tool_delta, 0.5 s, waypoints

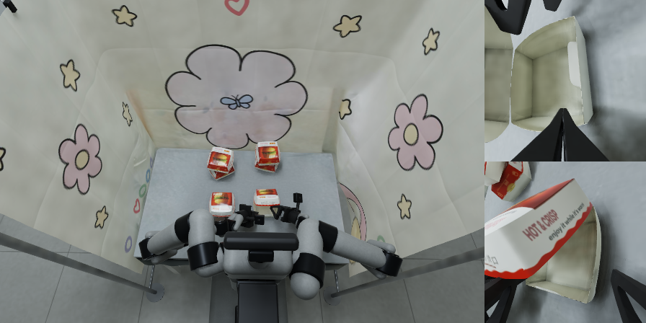R 180 1253 470, -57 57 59, 77 63 13, 89. L 73 1279 460, 64 65 41, -3 55 -83, 0. Camera 1326, 0 86 51, 100 0 0

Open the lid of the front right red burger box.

R569482509497490503501 L501502500499500500501
